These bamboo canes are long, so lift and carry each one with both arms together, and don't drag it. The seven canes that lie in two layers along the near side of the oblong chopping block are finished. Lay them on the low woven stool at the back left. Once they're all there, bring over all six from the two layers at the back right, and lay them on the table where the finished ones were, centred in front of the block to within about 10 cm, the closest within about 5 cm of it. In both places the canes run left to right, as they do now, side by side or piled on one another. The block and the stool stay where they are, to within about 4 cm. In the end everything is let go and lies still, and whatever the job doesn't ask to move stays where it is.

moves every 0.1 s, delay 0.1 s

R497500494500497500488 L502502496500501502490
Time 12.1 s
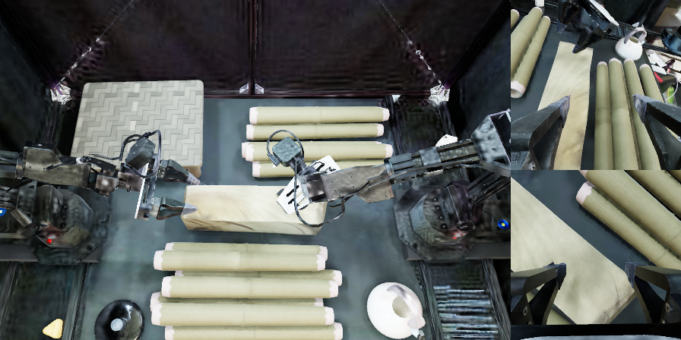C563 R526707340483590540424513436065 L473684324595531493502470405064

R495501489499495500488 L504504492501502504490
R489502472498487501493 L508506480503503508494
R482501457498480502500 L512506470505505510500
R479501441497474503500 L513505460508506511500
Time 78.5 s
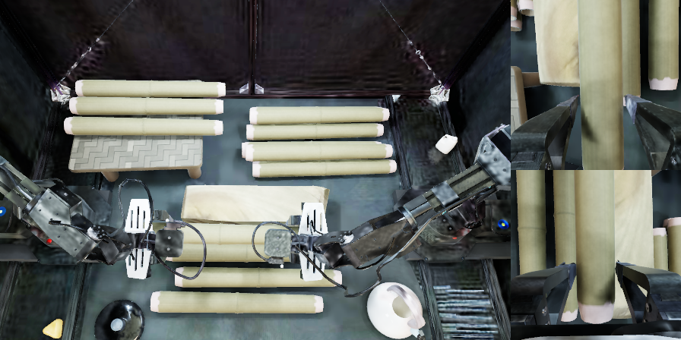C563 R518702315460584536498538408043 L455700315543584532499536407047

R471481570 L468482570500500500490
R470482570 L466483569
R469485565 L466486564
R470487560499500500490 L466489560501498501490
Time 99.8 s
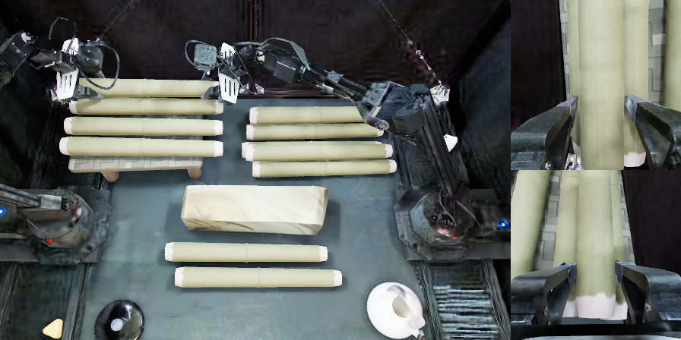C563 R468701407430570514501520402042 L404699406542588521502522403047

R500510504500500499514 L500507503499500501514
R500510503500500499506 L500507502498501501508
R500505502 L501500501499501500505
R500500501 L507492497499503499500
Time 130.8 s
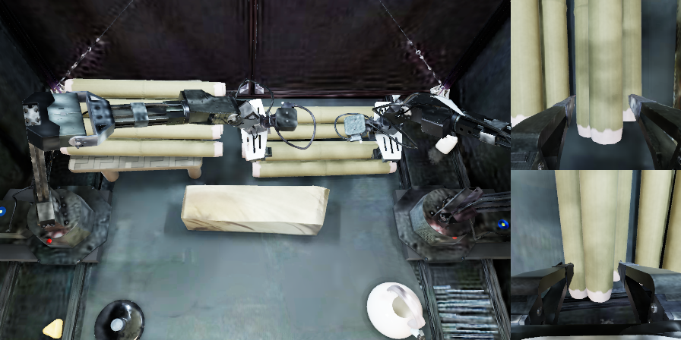C563 R581720373492599513503513401048 L514714373545588515505514401055

R502522505 L495533498499500503500
R502518504 L495532498499500504500
R502513503 L494528498499500504500
R502510502 L494526498499500503500
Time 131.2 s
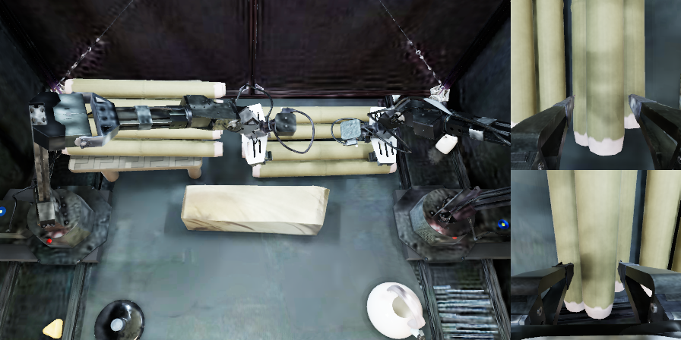C563 R581726374492599513503513401048 L514720373545588515505515401055

R503506502 L494521498499500503500
R502503501 L494518498499500504500
R503502501 L494516498499501504500
R502501501 L494516498498501504500
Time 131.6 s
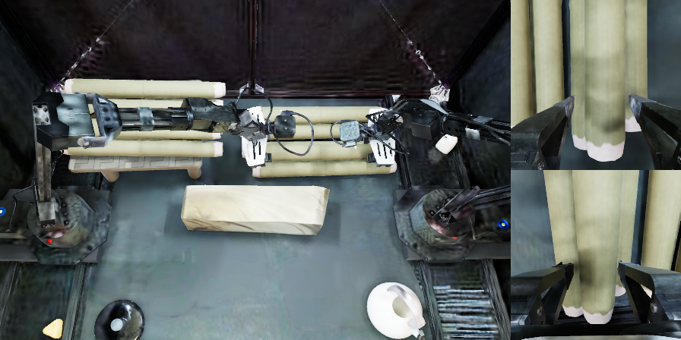C563 R581728375492599513503513401048 L514722374545588516505515401055

R502501501 L495514498499500503500
R502501501 L494514499499500503500
R502501501 L495510499
L496507499
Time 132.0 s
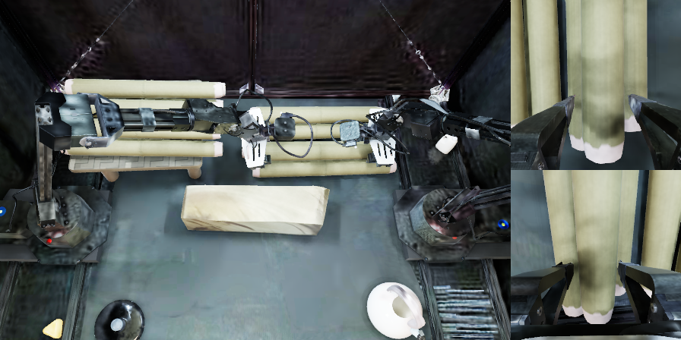C563 R581728375492599513503513401048 L513724373543589515504514401055

L498504500
L499502499
hold
hold
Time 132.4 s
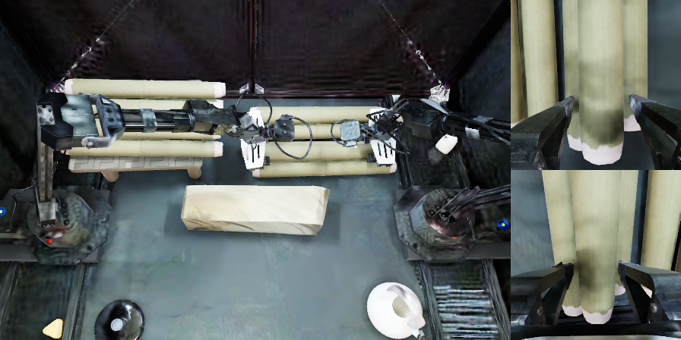C563 R581728375492599513503513401048 L512725373542590514504514401055

hold
hold
R500500499500500500482 L500500501500500500475
R500499500500500500481 L500499501500500500475
R500499500500500500487 L500499500500500500482
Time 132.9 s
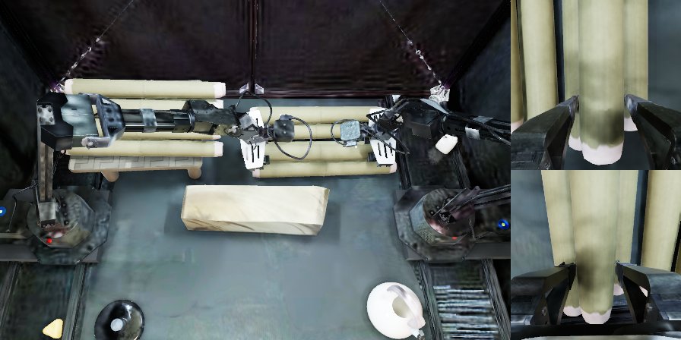C563 R581728375492599513503513401043 L512725373542590514504514401048

R500500499500500500487 L500499500500500500482
R500500499500500500487 L500500500500500500482
R500495499 L500495500
R500491500 L500491500
R499477499 L500477499
